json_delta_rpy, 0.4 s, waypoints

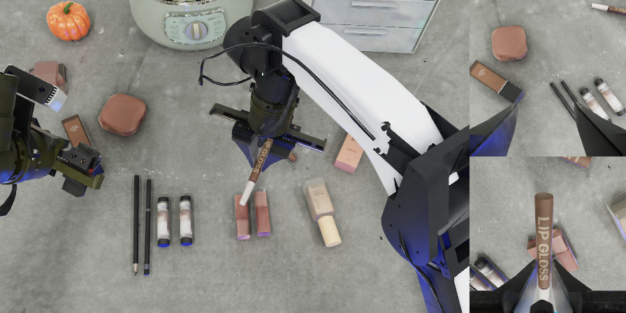R 344 -50 86, -22 11 -97, -40 -92 -2, 12. L 315 192 178, 49 -26 -83, -49 -87 -1, 50. Camera 21 -10 703, 48 0 -88, -1 -100 0

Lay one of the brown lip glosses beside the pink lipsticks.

{"right": {"position": {"x": -40.2, "y": 45.0, "z": -15.5}, "rotation": {"roll": -0.6, "pitch": 1.6, "yaw": 22.6}, "grip": 0.00}, "left": {"position": {"x": 0.0, "y": 0.3, "z": -0.1}, "grip": 0.58}}
